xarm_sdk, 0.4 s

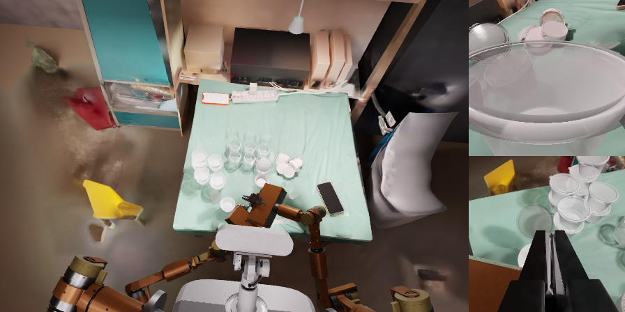R 415 10 243, 36 74 -56, 92 -39 8, 0. L 428 -51 92, 84 -49 -25, -55 -75 -36, 63. Camera 26 39 1441, 43 3 -90, 10 -100 2
right.set_servo_cartesian([415.2, 9.9, 243.1, 171.4, -55.5, 74.3])
right.set_gripper_position(0)
left.set_servo_cartesian([427.6, -50.7, 91.8, -124.4, -63.8, -88.8])
left.set_gripper_position(634)

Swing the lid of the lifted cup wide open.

right.set_servo_cartesian([421.2, -113.6, 121.2, 169.1, -30.3, 88.8])
left.set_servo_cartesian([426.0, -52.0, 93.3, -124.5, -64.3, -89.1])
left.set_gripper_position(564)
